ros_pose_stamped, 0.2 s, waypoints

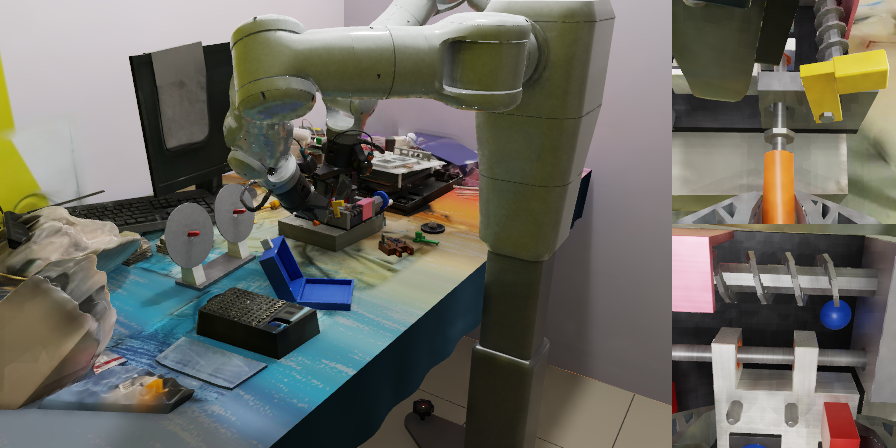R 421 -12 78, 18 0 -98, 2 100 1, 52. L 391 74 68, -1 -66 -75, -100 2 0, 12. Camera -335 999 522, 55 -75 -36, -81 -59 -1
right_pose: {position: {x: 0.4215, y: -0.0124, z: 0.0778}, orientation: {x: 0.012, y: 0.996, z: 0.003, w: 0.092}}
right_gripper: {position: 0.0522}
left_pose: {position: {x: 0.3910, y: 0.0745, z: 0.0683}, orientation: {x: 0.656, y: -0.668, z: 0.246, w: 0.251}}
left_gripper: {position: 0.0119}

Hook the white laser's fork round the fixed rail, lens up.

right_pose: {position: {x: 0.4215, y: -0.0124, z: 0.0778}, orientation: {x: 0.011, y: 0.996, z: 0.003, w: 0.092}}
right_gripper: {position: 0.0672}
left_pose: {position: {x: 0.3912, y: 0.0733, z: 0.0683}, orientation: {x: 0.656, y: -0.668, z: 0.246, w: 0.251}}
left_gripper: {position: 0.0000}
